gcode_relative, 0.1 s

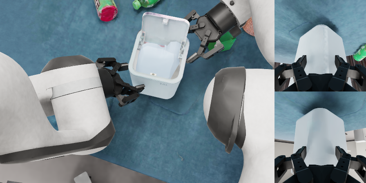R 542 -57 148, -66 59 -46, -66 -75 -2, 63. L 420 51 146, 59 -50 -63, 66 75 2, 63. Camera 125 -51 860, 34 10 -93, 29 -96 0

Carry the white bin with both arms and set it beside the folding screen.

T1 G91 G1 X-1.4 Y1.6 Z0.1 A0.1 B0.0 C-0.1 S62.9
T2 G91 G1 X-0.7 Y1.4 Z0.1 A0.0 B0.0 C-0.3 S62.9
